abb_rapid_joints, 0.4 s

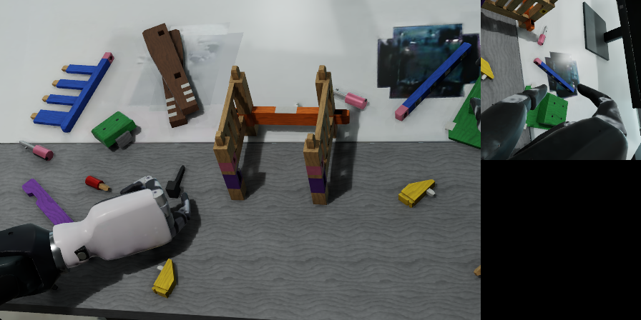R joints -17 -44 19 -19 -23 23 -6, 484 -251 183, 69 47 -55, 68 -14 72, 34, tips 2 86 173, 5 143 186, -7 91 119, -28 92 121, -46 95 119. L joints -32 47 -61 -1 120 6 18, 439 133 21, 87 -6 -49, -7 -100 0, 33, tips 14 101 164, 16 158 170, 22 103 108, 41 105 108, 58 110 105. Camera -27 -184 720, 58 25 -77, 16 -97 -19
T_ROB_R: MoveAbsJ [-17.1,-44.4,19.0,-19.4,-23.0,23.3,-6.1], vmax, fine, tool0;
T_ROB_R: g_MoveTo 34.0;
T_ROB_R: Set_thumb [2.5,86.4,173.4];
T_ROB_R: Set_index [4.7,143.0,185.6];
T_ROB_R: Set_middle [-7.4,90.6,119.1];
T_ROB_R: Set_ring [-27.5,92.3,121.5];
T_ROB_R: Set_little [-45.9,95.0,119.3];
T_ROB_L: MoveAbsJ [-31.6,46.7,-61.2,-0.9,120.0,6.3,18.1], vmax, fine, tool0;
T_ROB_L: g_MoveTo 32.5;
T_ROB_L: Set_thumb [13.8,101.3,164.3];
T_ROB_L: Set_index [16.1,157.8,170.3];
T_ROB_L: Set_middle [21.7,102.8,107.9];
T_ROB_L: Set_ring [41.2,105.4,108.4];
T_ROB_L: Set_little [57.9,109.9,104.6];

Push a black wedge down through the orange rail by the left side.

T_ROB_R: MoveAbsJ [-17.0,-44.4,18.9,-19.4,-23.1,23.3,-6.1], vmax, fine, tool0;
T_ROB_R: g_MoveTo 40.0;
T_ROB_R: Set_thumb [2.4,87.2,173.2];
T_ROB_R: Set_index [4.7,142.9,185.6];
T_ROB_L: MoveAbsJ [-32.3,45.9,-60.9,1.1,119.7,6.1,19.3], vmax, fine, tool0;
T_ROB_L: g_MoveTo 29.8;
T_ROB_L: Set_thumb [13.8,101.8,164.2];
T_ROB_L: Set_index [16.1,157.9,170.3];
